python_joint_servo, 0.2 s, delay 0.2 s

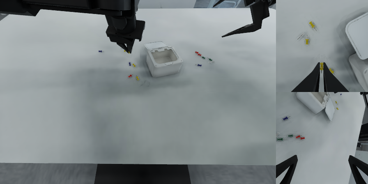R joints -87 55 74 -83 21 62 -53, 606 -254 111, 13 74 -66, 61 47 64, 99. L joints 97 -22 -96 110 114 74 -59, 542 60 44, 19 -3 -98, -22 -98 -1, 6. Torso joints 160. Base. Camera 216 23 288, 51 1 -86, 1 -100 -1
right.servo_j([-1.519, 0.968, 1.291, -1.449, 0.362, 1.076, -0.919])
right.gripper.move(0.099)
left.servo_j([1.693, -0.383, -1.683, 1.922, 1.985, 1.295, -1.028])
left.gripper.move(0.006)
torso.move(0.160)
base.move(0.000, 0.000, 0.000)

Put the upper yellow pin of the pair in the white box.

right.gripper.move(0.100)
left.servo_j([1.693, -0.383, -1.681, 1.935, 1.985, 1.298, -1.028])
left.gripper.move(0.000)
